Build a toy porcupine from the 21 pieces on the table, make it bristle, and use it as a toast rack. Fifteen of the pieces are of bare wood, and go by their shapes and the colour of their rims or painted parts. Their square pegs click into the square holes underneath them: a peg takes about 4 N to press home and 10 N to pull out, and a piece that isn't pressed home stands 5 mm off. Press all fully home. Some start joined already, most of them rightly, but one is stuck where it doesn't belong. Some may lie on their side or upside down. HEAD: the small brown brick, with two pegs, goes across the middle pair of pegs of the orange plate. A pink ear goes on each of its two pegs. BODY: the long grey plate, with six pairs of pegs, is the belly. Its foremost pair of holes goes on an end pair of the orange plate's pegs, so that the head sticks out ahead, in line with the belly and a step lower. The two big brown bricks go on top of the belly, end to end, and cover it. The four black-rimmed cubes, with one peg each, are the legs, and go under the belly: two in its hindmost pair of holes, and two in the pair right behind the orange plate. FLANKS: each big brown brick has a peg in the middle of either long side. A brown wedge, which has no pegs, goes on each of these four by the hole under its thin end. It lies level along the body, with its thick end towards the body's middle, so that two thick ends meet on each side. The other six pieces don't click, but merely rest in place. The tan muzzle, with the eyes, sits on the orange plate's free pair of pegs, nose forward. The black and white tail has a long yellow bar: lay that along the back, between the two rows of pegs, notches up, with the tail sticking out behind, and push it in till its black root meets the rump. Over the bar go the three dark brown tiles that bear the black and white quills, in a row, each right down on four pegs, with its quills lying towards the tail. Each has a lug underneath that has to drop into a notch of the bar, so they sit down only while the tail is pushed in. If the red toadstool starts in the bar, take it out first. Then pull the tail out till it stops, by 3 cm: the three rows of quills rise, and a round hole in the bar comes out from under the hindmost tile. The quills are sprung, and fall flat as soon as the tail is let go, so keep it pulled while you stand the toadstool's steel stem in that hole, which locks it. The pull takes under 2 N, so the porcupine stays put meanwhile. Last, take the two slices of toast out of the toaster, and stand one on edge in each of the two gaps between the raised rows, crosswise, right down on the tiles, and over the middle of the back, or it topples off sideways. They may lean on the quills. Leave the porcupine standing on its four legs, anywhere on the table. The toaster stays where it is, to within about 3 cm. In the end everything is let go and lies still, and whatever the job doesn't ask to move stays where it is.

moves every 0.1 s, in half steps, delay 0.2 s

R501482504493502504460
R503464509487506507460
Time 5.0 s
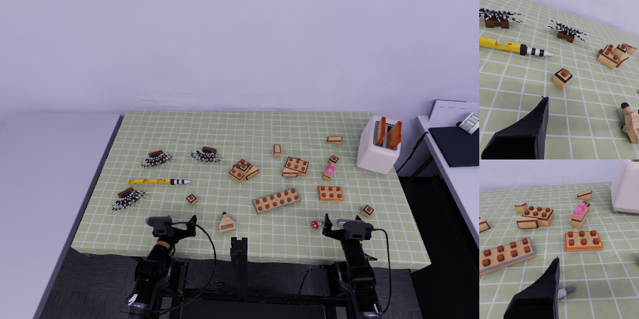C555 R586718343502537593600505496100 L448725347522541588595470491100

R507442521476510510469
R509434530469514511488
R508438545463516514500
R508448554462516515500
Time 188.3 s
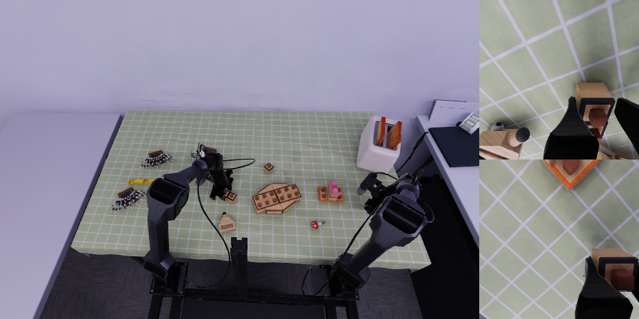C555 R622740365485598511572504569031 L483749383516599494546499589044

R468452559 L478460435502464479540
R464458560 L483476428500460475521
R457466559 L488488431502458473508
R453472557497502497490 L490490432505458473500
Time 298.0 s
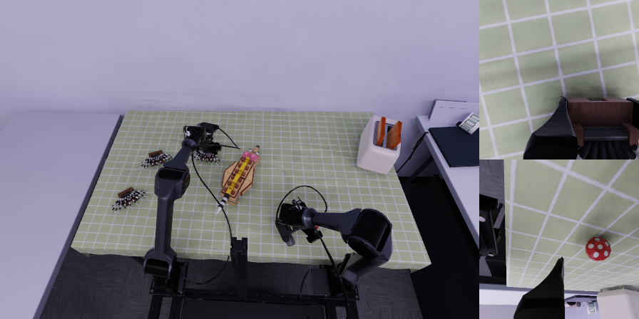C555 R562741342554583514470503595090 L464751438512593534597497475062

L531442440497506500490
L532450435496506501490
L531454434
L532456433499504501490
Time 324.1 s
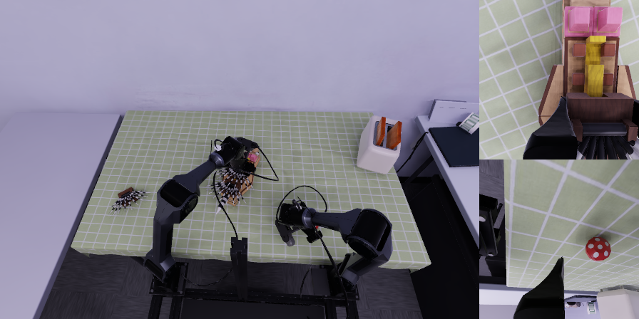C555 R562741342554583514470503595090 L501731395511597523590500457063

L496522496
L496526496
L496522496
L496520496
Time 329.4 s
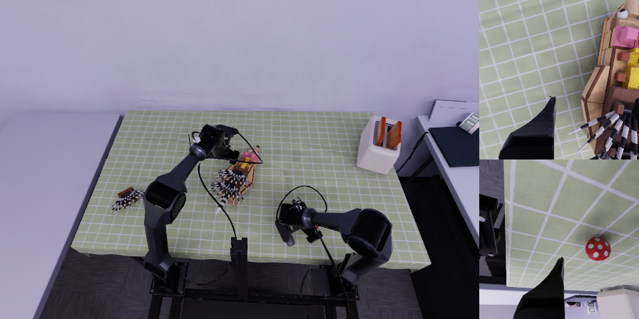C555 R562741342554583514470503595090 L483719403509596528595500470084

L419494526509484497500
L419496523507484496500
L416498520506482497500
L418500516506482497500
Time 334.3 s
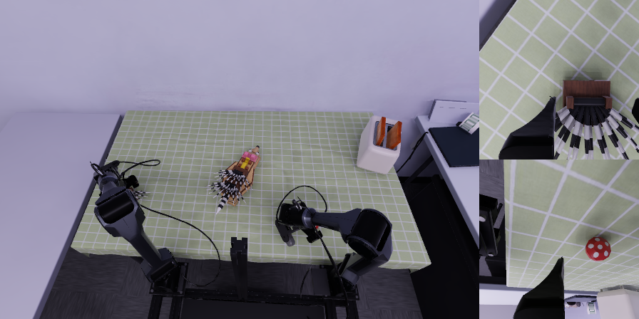C555 R562741342554583514470503595090 L378742383482593530582498557084

L499512504
L496522510
L494532511
L496532513
L496528513
L497524511
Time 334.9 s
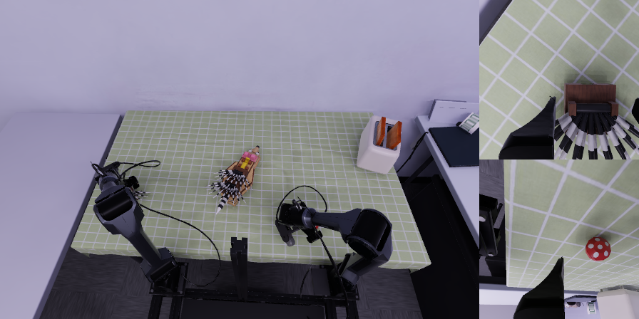C555 R562741342554583514470503595090 L377747384482594530582498557084

L498516510
L498514510
L501514510
L500512511
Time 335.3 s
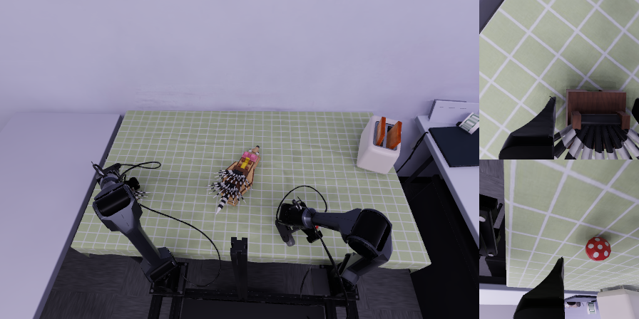C555 R562741342554583514470503595090 L376751385482594530582498557084

L498510510
L500508508
L500504508
L500500508
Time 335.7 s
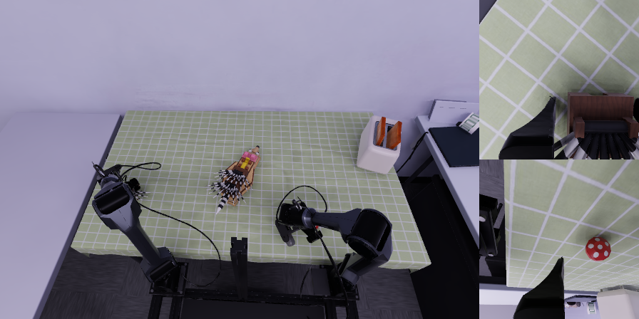C555 R562741342554583514470503595090 L376753386482594530582498558084

L501498507
L501496507
L501496507
L501496507
L501496507501502501460
L501496507501502501460
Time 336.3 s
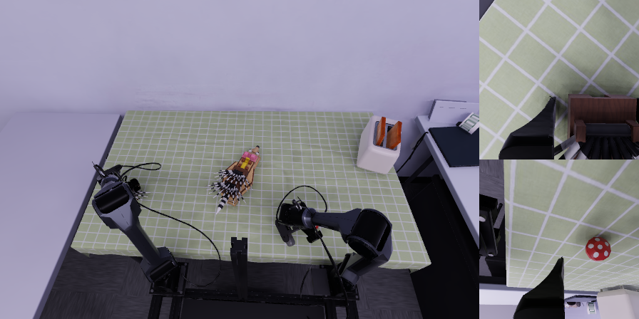C555 R562742342554583514470503595090 L376754386482594530582498558084

L501496504501502501460
L501496504501502501460
L501496504501500501460
L500498503500500500460
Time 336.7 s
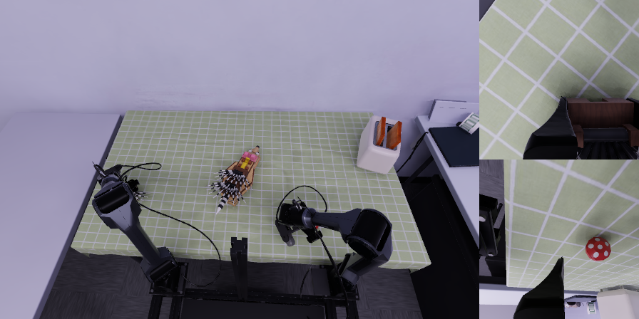C555 R562742342554583514470503595090 L376754386482594530582498557063

hold
hold
hold
hold
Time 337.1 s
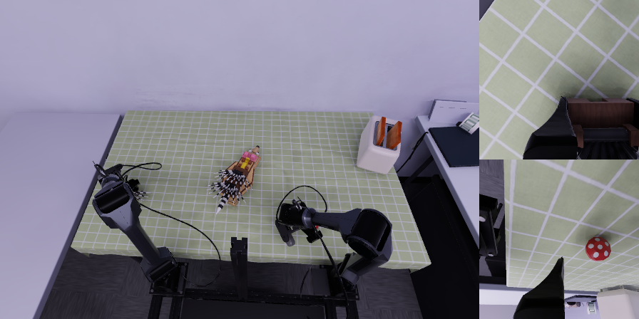C555 R562742342554583514470503595090 L376753387482594530583498556063

R500498500501502499464 L499486499
R501498499501502499464 L499474499
R501498499500502500478 L510460516500504500490
L518448533501508501490
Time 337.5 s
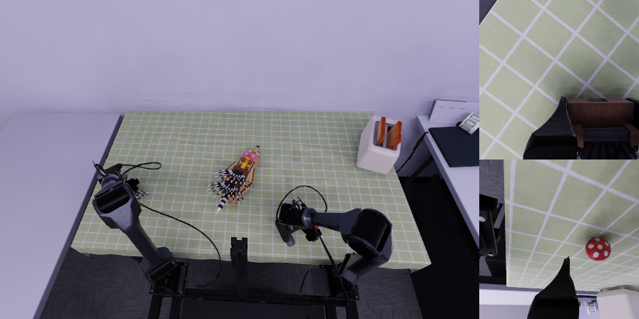C555 R562742342554583514470503595068 L376753387482593531583498556063

L530446549501512501490
L537452556501514501490
L543456556501514501490
L546460556500514500490
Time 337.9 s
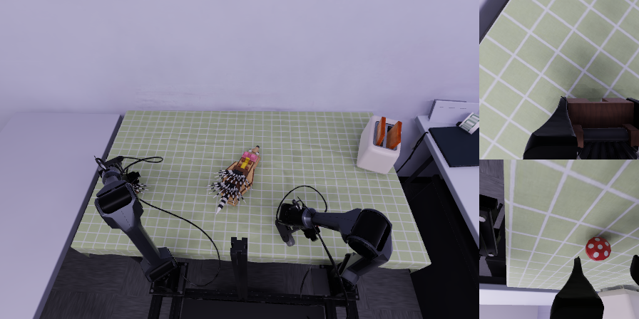C555 R562741342554583514470503595055 L379746393483593533585497553063

L549464553500516500490
L552470553500516500490
L554476550500516500490
L557480547497516500490
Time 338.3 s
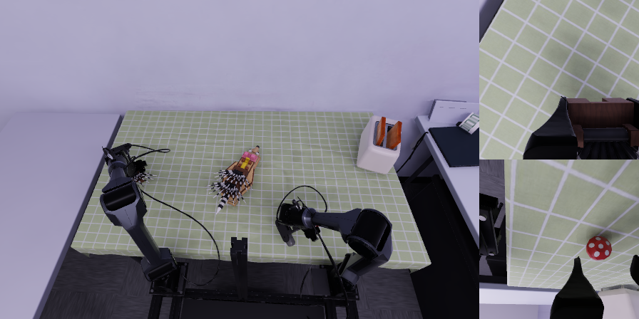C555 R562741342554583514470503595055 L386738404485592537590497544063

L559480546497516500490
L560480545497516500490
L563480542499516501490
L566482539499516501490
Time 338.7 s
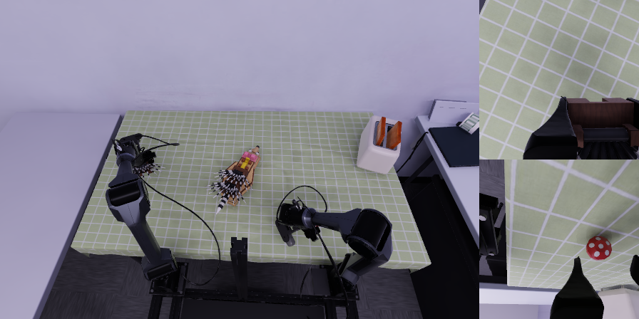C555 R562741342554583514470503595055 L396734413488591539594497535063

L566482536499516501490
L567484535499516501490
L570484532497516500490
L572486531497516500490
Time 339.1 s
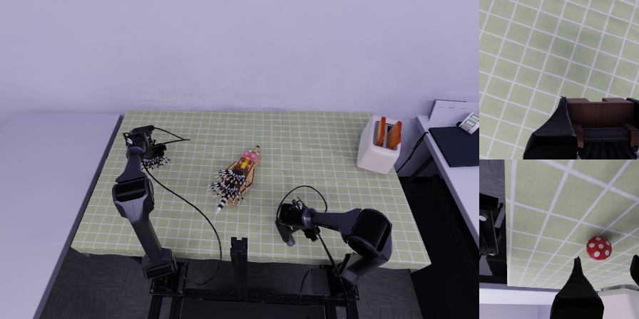C555 R562741342554583514470503595055 L407730420491591541597497526063

L572486528499516501490
L572488525499516501490
L575488522500516500490
L576488521500516500490
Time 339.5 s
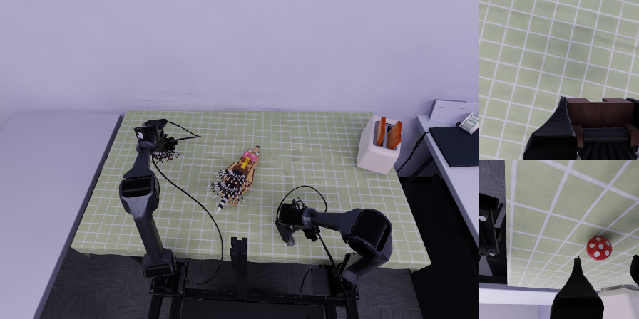C555 R562741342554583514470503595055 L420727426495590543599497516063

L578488517499514501490
L578488517499514501490
L578490511497514500490
L576492510497516500490
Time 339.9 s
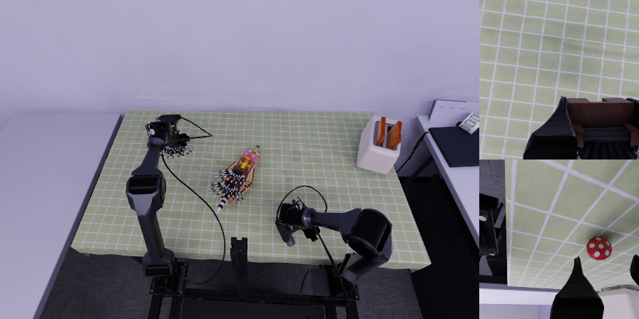C555 R562741342554583514470503595055 L435724431500590544600498505063

L578494505499516501490
L579494504499516501490
L582494501499514501490
L581494500499514501490
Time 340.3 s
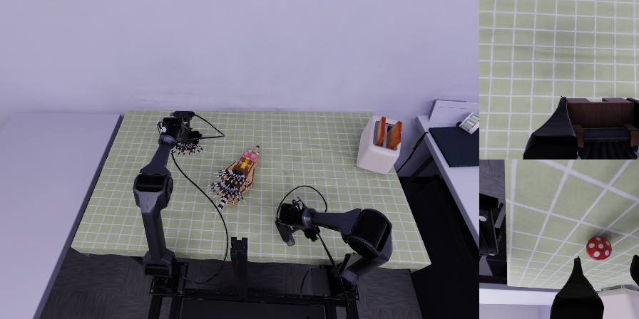C555 R562741342554583514470503595055 L447723432504590544600497496063

L579494495499514501490
L578496494497514503490
L578498491496514501490
L578498488496514501490
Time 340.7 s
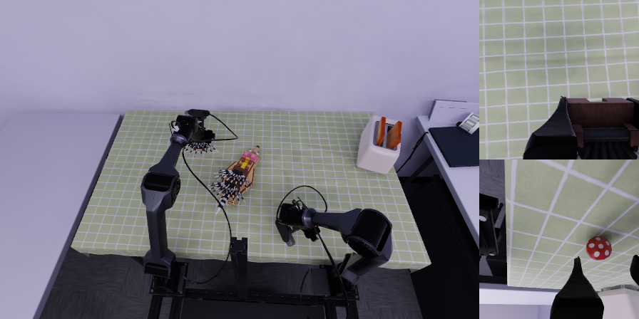C555 R562741342554583514470503595055 L461722432508589544599497487063

L578500483496514501490
L578500480499514501490
L575502477499514501490
L577504476497514503490
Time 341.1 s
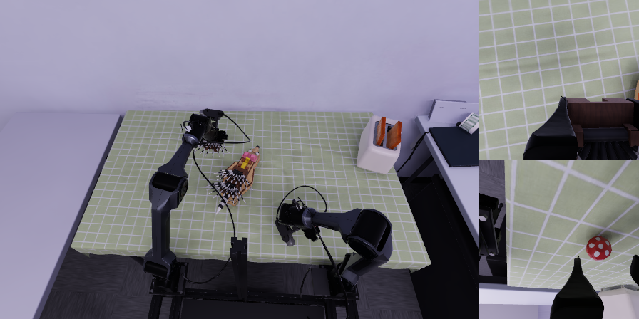C555 R562741342554583514470503595055 L475721430512590542598497478063

L575504474497514503490
L574506470494512503490
L570510466494512503490
L567512463494512503490
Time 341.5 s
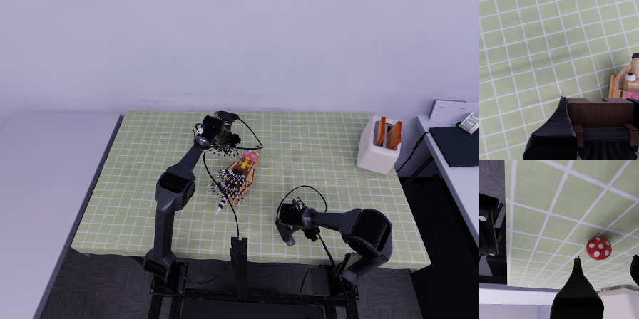C555 R562741342554583514470503595055 L489721426516590541595497469063

L544510474497508503490
L536512474496506504490
L531514475496506504490
L532516472494506503490
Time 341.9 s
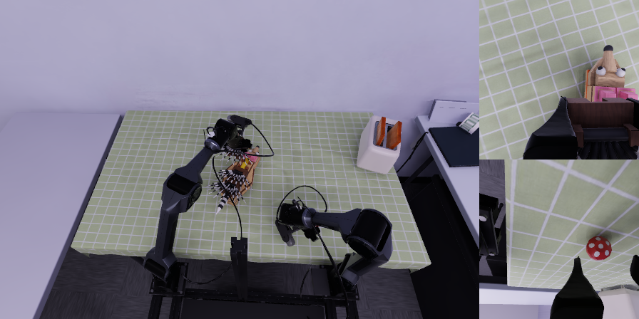C555 R562741342554583514470503595055 L500723421518591538593497463063

L522512479494504503490
L516514479494502503490
L510516479493500504490
L510516479496500504490
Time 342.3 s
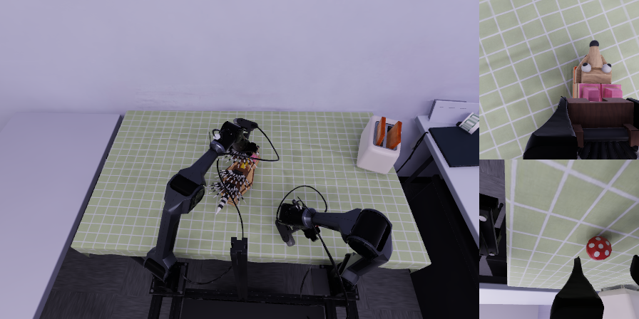C555 R562741342554583514470503595055 L505724417519591536591497459063

L507518479494502506490
L503518480494502506490
L503514483496502504490
L502516482496500504490
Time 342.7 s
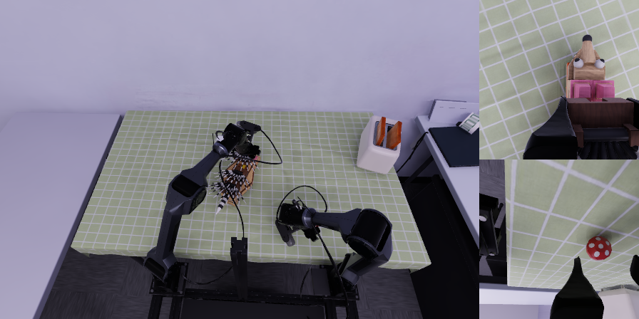C555 R562741342554583514470503595055 L508726415518592534591497459063

L503516483496500504490
L500510489
L499506493
L496506496
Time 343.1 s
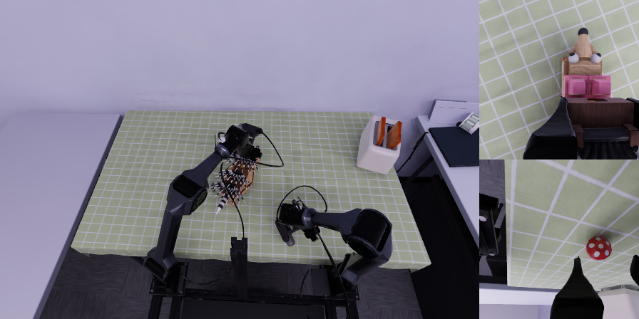C555 R562741342554583514470503595055 L509728412518593532591497458063

L493504496
L493506496
L494506497
L496502499
hold
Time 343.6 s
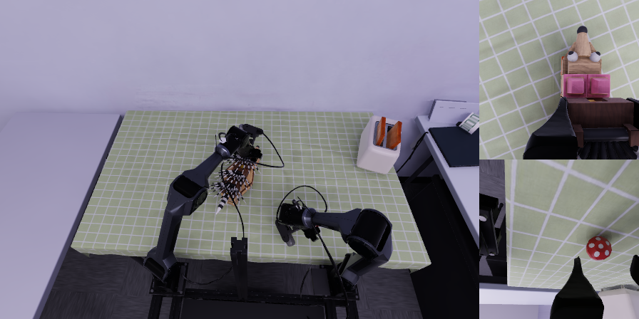C555 R562741342554583514470503595055 L509728412517593532591498458063

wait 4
R504510504 L499502496497502503490
R508518509500502497500 L497506494494502506490
R520536512 L497506494494502506490
R525546514 L500506497
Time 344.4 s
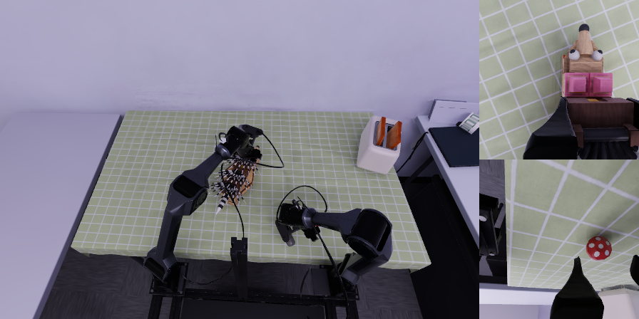C555 R562741342554583514471503596055 L508729411516594531591498458063

R525542512 L501506499
R521536507 L501506499
R518530507 L501508499
R515526504 L501510499
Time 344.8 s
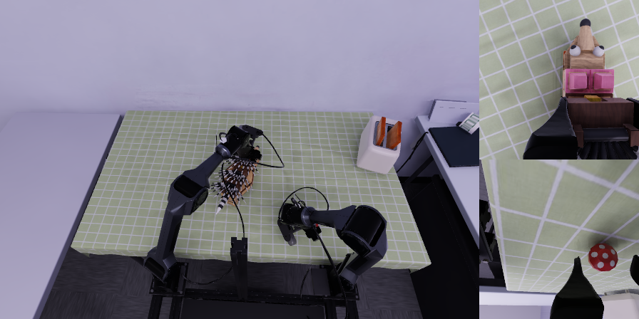C555 R565747344555583513472503596055 L508729411515594530591499458063

R514522503 L501512499
R511516503 L500514497
R510512502 L500514497
R507510502 L500514497
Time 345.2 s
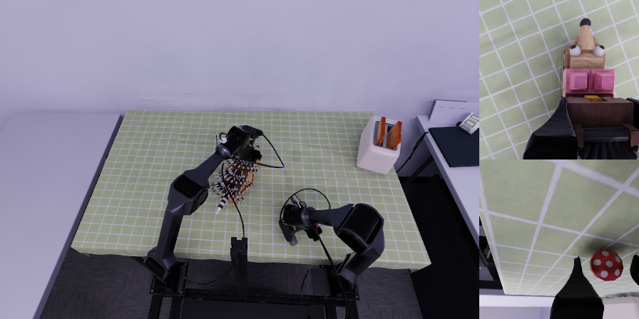C555 R566749345555583513472503596055 L508730411515594530591499458063

R507510499 L500512497
R507510499 L499514499
R506508500 L497514497
R503504500 L499514496
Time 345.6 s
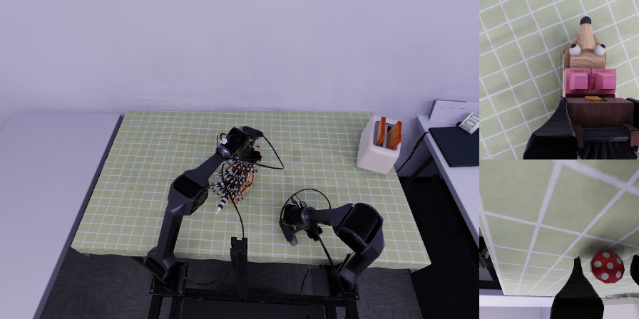C555 R567750345555583513472503596055 L508731411515594530591499458063

L499516496
L497516497
L497520497
L499518499
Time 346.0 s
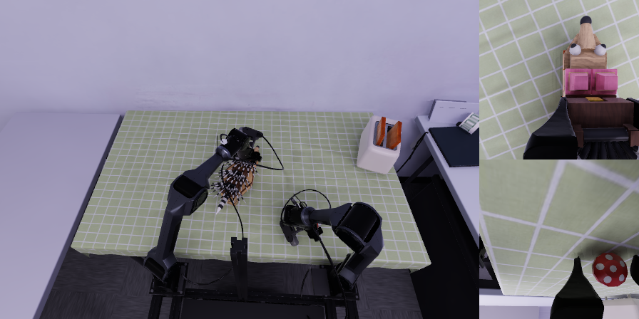C555 R567751345555582513471504596055 L508732411515594531590499457063

L500514500
R500500500500500500460 L500512500
R500500500501500501460 L499512499
R500500500500500500460 L499508499
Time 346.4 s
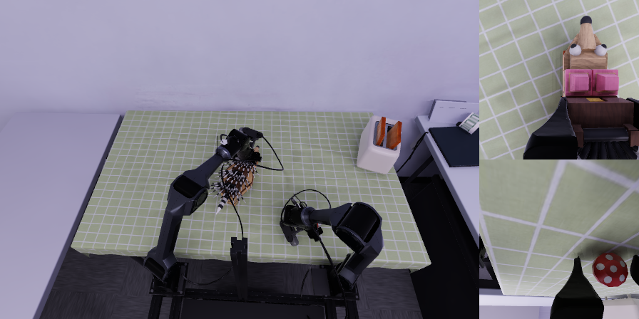C555 R567751345555582513471504596048 L508732411515594531590499457063

R500500500500500500470 L499506499
R500500500499500501470 L500506500
R500500500499500501470 L499504499
hold
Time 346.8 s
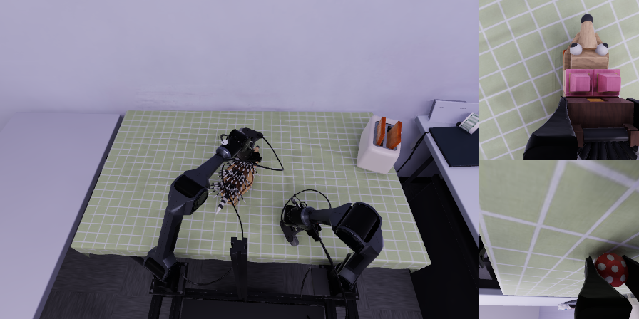C555 R567751345555582514471504596031 L508733411515594530590499457063

hold
hold
hold
L500500500500500500515
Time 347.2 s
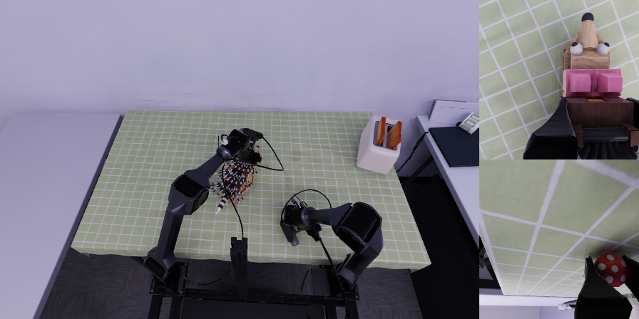C555 R568751345555582513471504596031 L508734411515594530590499457063

L499500501500500500515
L499500501500500500513
L501498504
L501498504
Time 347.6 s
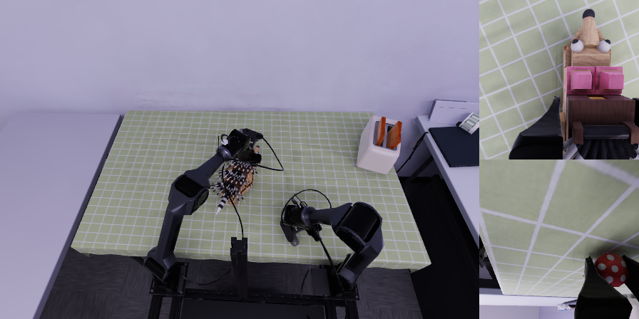C555 R568751345555582513471504596031 L508734410514595529591500458076

L501498504
L501498504
L500486500
L500472497
L495450486
L489430477
L486416469507502499500
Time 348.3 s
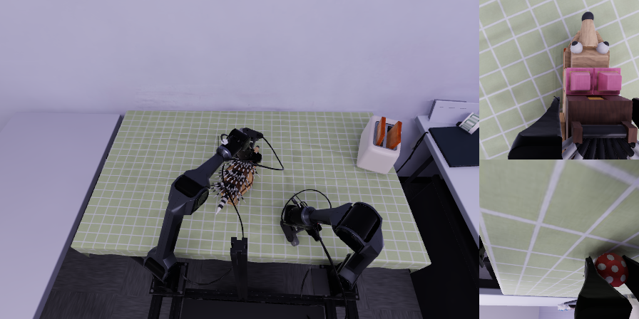C555 R568751345555582513471504596031 L508733410514595529591500457076

L486412463510506499500
L488418456511512500460
L487428449513516504460
L482438442514520509472
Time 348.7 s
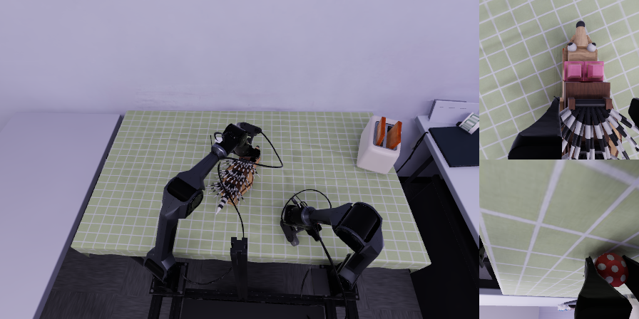C555 R568751345555582513471504596031 L506719407516593533590500456069

L482440439514524512491
L481444438517528514500
L481446438520532517500
L477452436521536519500
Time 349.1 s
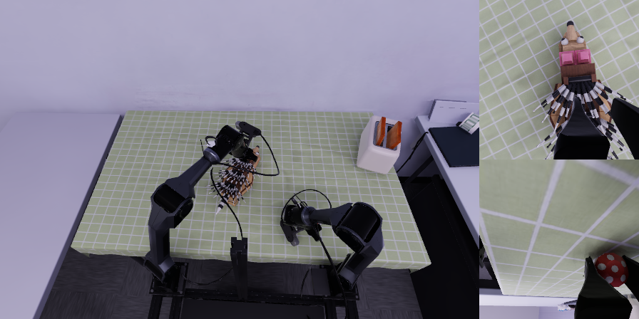C555 R568751345555582513471504596031 L503708398517591538584507447034

L477456436522538520500
L475464440524538522500
L475470443524538522500
L475476446522538523500
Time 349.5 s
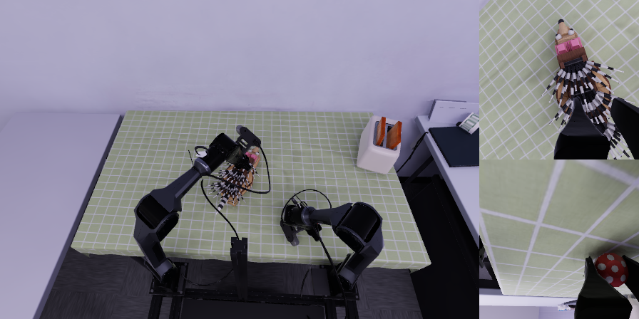C555 R568751345555582513471504596031 L498700385515588545569523431034

L477478450522540523500
L477484453522540523500
L475488454524538524500
R500488500 L475492457524538524500
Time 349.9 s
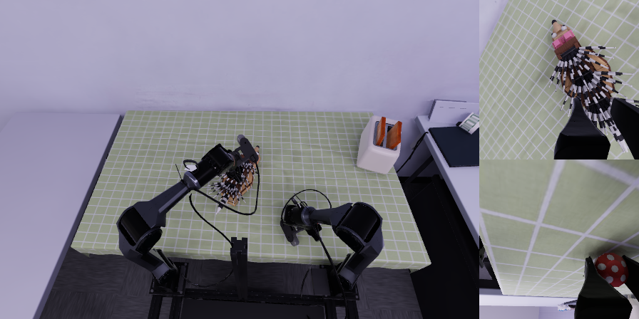C555 R568751345555582513471504596031 L493697377515585551551537423034

R500476500501500499490 L477494459522538526500
R486460503507510507490 L478496463521538524500
R470446504511520514490 L476498464521538524500
R457442505514530520490 L478502466522538526500
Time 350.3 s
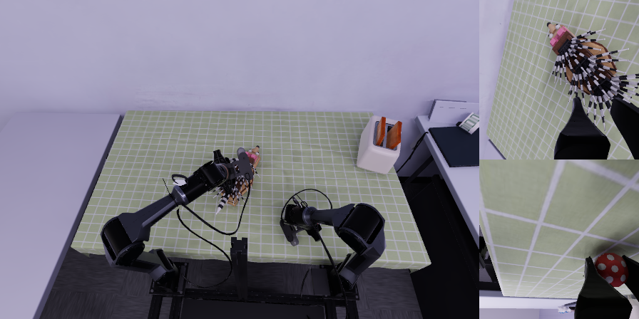C555 R567749345553584513472503596031 L488696370515581557528552419034

R450446504515534521490 L479504467521538527500
R448450504515536524490 L481506471521538527500
R448452504517538526490 L481508471521538527500
R445454503517538526490 L482510473521538527500
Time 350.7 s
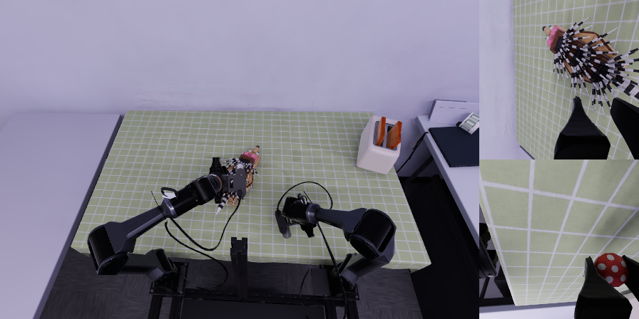C555 R559741347544589513486492599031 L483697365516577562503563422034

R445454503517538526490 L483512474521538527500
R445454503517538526490 L483514477521538527500
R445456503517538526490 L485516479521536527500
R443456505515538527490 L488516479521536527500
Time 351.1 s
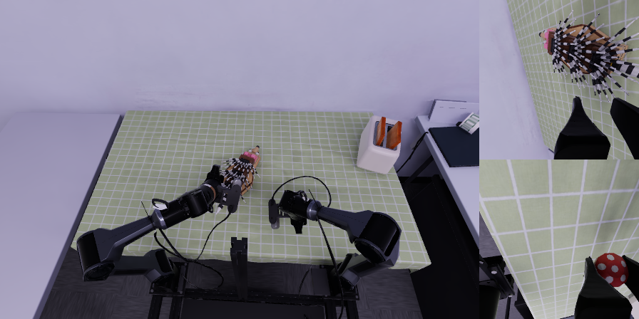C555 R549734349531594514508482598031 L479698361518572567478569431034

R443458505515538527490 L488518479521536527500
R442458506517538529490 L489518480521536527500
R440458508517538529490 L489520480522536529500
R442458509517538529490 L492522483522538529500
